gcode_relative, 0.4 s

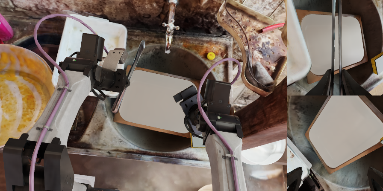R 306 -129 134, 43 26 -87, -69 -53 -50, 89. L 367 71 143, 26 -47 -84, -20 -88 43, 14. Camera 76 -10 851, 34 2 -94, 10 -100 1

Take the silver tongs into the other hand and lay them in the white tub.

T1 G91 G1 X-28.2 Y-62.2 Z-27.5 A-8.1 B16.5 C-20.9 S89.6
T2 G91 G1 X50.3 Y85.5 Z14.9 A26.0 B1.1 C-1.9 S0.0
